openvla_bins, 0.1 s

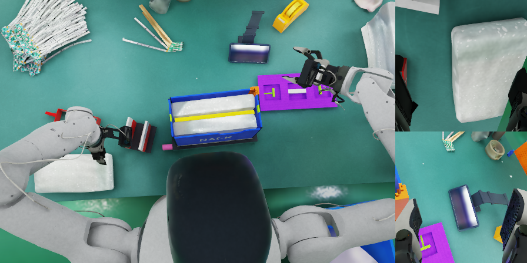R 281 -211 982, -81 -38 44, 29 -92 -26, 85. L -334 64 1149, 4 31 95, 3 95 -32, 97. Camera 1279, 0 -16 -99

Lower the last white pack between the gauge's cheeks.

128 128 128 128 128 128 177 119 131 130 126 127 129 205
